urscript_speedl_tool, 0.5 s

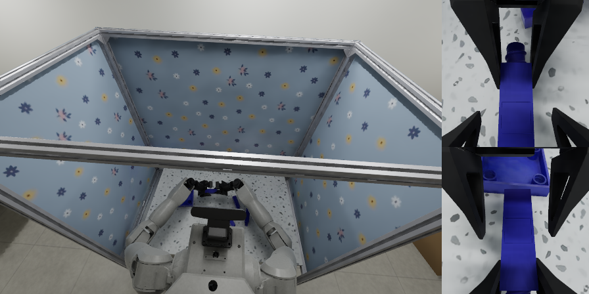R -11 1234 659, -79 61 6, -3 -14 99, 30. L -56 1230 656, 66 75 12, 4 13 -99, 67. Camera 1347, 2 74 67, 100 -2 0

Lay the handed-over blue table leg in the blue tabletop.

speedl(in_tool([0.000, 0.000, 0.000, 0.00, 0.00, 0.00]), a=5) # right
rq_move(212) # right
speedl(in_tool([0.000, 0.000, 0.000, 0.00, 0.00, 0.00]), a=5) # left
rq_move(212) # left
